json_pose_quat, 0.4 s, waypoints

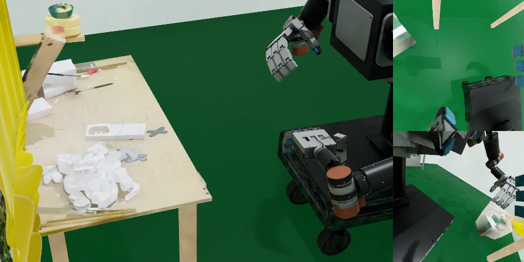R 286 -68 79, -53 63 -57, -84 -45 29, 141, tips -101 -33 150, -163 -200 128, -135 -220 124, -105 -236 123. L 435 401 -53, -6 10 -99, 41 -90 -11, 144, tips -104 35 147, -157 205 127, -127 221 126, -94 234 128. Base. Camera 1216 1737 1107, -22 -80 -56, -96 27 0
{"right": {"position": [0.286, -0.068, 0.079], "rotation": [0.117, -0.724, 0.510, 0.450], "gripper": 0.141, "thumb": [-0.101, -0.033, 0.150], "index": [-0.163, -0.200, 0.128], "middle": [-0.135, -0.220, 0.124], "ring": [-0.105, -0.236, 0.123]}, "left": {"position": [0.435, 0.401, -0.053], "rotation": [0.054, -0.976, -0.212, 0.018], "gripper": 0.144, "thumb": [-0.104, 0.035, 0.147], "index": [-0.157, 0.205, 0.127], "middle": [-0.127, 0.221, 0.126], "ring": [-0.094, 0.234, 0.128]}, "base": [0.000, 0.000, 0.000]}

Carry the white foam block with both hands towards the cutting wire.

{"right": {"position": [0.286, -0.068, 0.178], "gripper": 0.142, "thumb": [-0.102, -0.034, 0.149], "index": [-0.164, -0.200, 0.127], "middle": [-0.135, -0.219, 0.125], "ring": [-0.105, -0.237, 0.123]}, "left": {"position": [0.435, 0.402, 0.046], "rotation": [0.054, -0.976, -0.211, 0.018], "gripper": 0.145, "thumb": [-0.105, 0.035, 0.147], "middle": [-0.126, 0.220, 0.127]}}
